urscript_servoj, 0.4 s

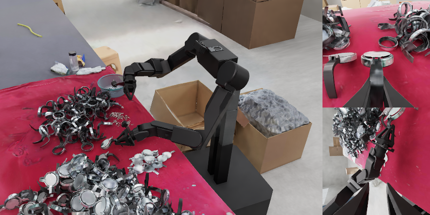R joints -33 38 27 -102 -107 -31 64, 450 -135 213, 18 86 -48, 7 -49 -87, 26. L joints 35 -11 -61 73 38 40 -14, 585 43 56, 93 -14 -34, -17 -99 -4, 16. Camera 815 1428 1233, -27 -78 -56, -94 33 0
servoj([-0.5676, 0.6600, 0.4633, -1.7718, -1.8745, -0.5391, 1.1206]) # right
rq_move(187) # right
servoj([0.6080, -0.1979, -1.0591, 1.2677, 0.6568, 0.6910, -0.2440]) # left
rq_move(214) # left

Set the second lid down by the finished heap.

servoj([-0.5696, 0.6586, 0.4690, -1.7706, -1.8730, -0.5450, 1.1228]) # right
rq_move(183) # right
servoj([0.5950, -0.1876, -1.0450, 1.2120, 0.6750, 0.6698, -0.2090]) # left
rq_move(255) # left
